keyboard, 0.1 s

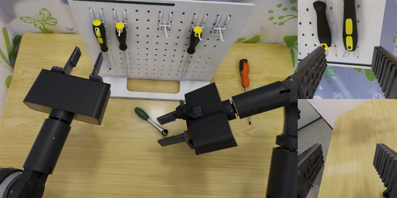R 45 461 66, -86 46 -22, 1 44 90, 53. L -126 402 220, 22 16 96, -97 -1 22, 46. Camera 669, 2 96 29, 100 -2 0

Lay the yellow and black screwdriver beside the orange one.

L> d2 f5 w12 x1
